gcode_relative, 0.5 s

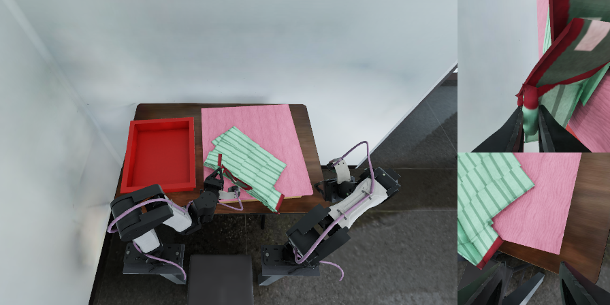R 200 -344 222, 53 38 -76, 34 -91 -22, 45. L 273 19 162, 97 -24 -10, -10 3 -99, 11. Camera -169 -3 1009, 53 -1 -85, 1 -100 2

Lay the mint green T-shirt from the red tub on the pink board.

T1 G91 G1 X-16.8 Y43.2 Z-42.0 A8.7 B14.2 C-9.1 S43.6
T2 G91 G1 X0.0 Y0.0 Z0.0 A0.0 B0.0 C0.0 S0.0
